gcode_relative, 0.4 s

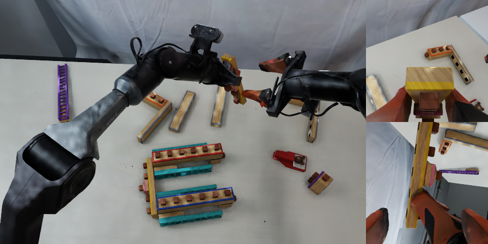R 441 -161 262, 49 71 -49, -87 45 -22, 68. L 490 -99 240, 47 -69 -55, -65 -69 31, 31. Camera -7 -9 758, 55 3 -83, 5 -100 0

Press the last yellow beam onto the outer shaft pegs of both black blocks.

T1 G91 G1 X0.8 Y3.5 Z-28.3 A-0.7 B-0.3 C-0.8 S69.0
T2 G91 G1 X-4.5 Y-5.2 Z-23.1 A-5.7 B4.4 C4.2 S0.0
